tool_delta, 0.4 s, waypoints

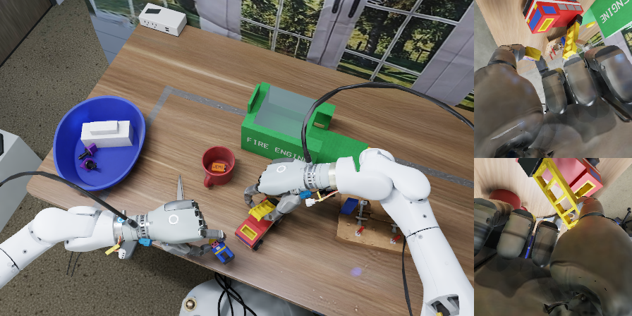R 56 902 325, -21 96 -20, 74 2 -67, 30, tips -57 -142 233, -54 -182 235, -23 -142 136, -2 -144 133, 17 -151 126. L -51 902 246, 51 86 10, 74 -49 46, 16, tips -75 151 216, -76 177 219, -45 148 126, -24 150 123, -4 157 116. Camera 1034, 0 89 46, 100 0 0

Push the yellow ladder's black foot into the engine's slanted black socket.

R505501504499500501470 L499500500500500500484t499499500l500500500
